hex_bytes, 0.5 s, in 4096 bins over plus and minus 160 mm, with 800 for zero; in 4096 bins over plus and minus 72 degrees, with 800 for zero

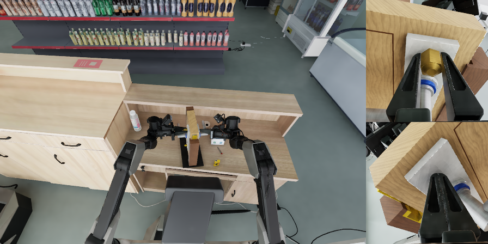R 98 732 568, -92 20 33, 39 52 76, 0. L 9 729 567, 99 0 12, 11 -20 -97, 20. Camera 1013, 0 76 65, 100 0 0

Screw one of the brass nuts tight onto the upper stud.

7F88B765A7A07E8831DB67FF7FB7F58028017F2D35
